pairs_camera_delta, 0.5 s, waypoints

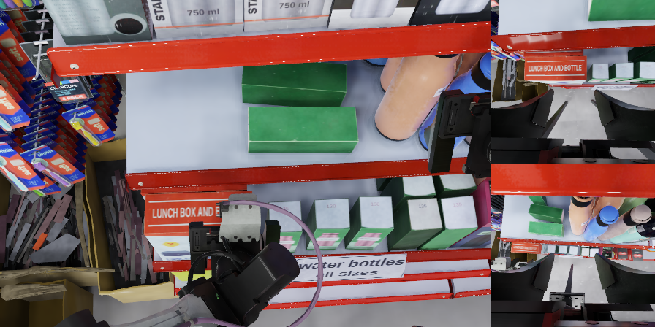R 277 -43 653, -9 -55 83, 99 -10 5, 87. L -21 129 888, -5 -55 84, 100 -2 6, 87. Camera 884, 0 -38 -93

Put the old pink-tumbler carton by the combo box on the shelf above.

L: position x=+96 y=+54 z=+141 rotation rx=+8.7 ry=+1.9 rz=-1.4
